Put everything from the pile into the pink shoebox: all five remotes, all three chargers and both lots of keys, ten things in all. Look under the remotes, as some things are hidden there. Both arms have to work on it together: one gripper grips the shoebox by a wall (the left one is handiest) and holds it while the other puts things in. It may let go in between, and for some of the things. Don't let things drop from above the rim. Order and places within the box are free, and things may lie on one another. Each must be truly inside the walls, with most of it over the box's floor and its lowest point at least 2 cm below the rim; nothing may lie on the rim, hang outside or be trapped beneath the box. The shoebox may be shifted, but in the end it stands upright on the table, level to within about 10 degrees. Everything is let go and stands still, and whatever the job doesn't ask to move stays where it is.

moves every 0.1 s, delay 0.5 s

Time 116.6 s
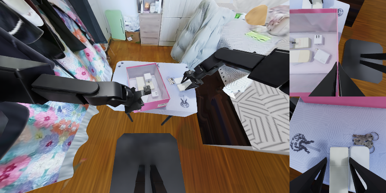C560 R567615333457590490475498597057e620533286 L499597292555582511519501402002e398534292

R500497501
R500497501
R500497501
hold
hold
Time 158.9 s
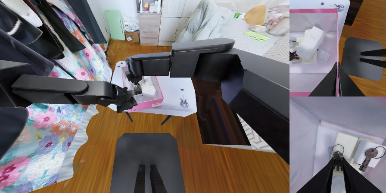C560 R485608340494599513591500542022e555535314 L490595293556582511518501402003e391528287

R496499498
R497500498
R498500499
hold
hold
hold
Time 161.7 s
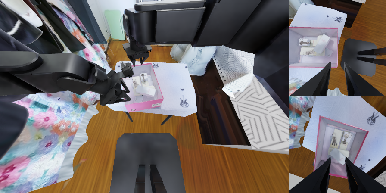C560 R492569337493599514591500542037e565508314 L485570291556582512520501402034e382515278

hold
hold
hold
hold
hold
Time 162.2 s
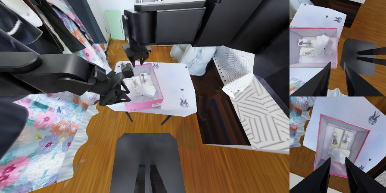C560 R491569336493599513590500543037e565508314 L485569291556582512520501402034e382515278

hold
hold
hold
hold
hold
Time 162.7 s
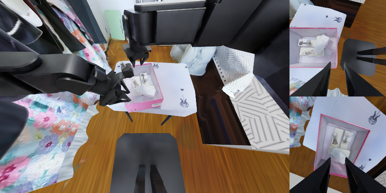C560 R491569336493599513590500543037e565508314 L485569291556582512520501402034e382515278

hold
hold
hold
hold
hold
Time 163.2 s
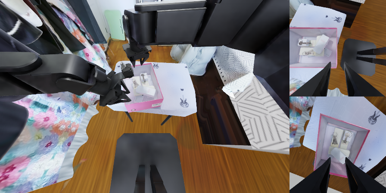C560 R492569336493599513590500543037e565508314 L485570291556582511520500402034e382515278

done
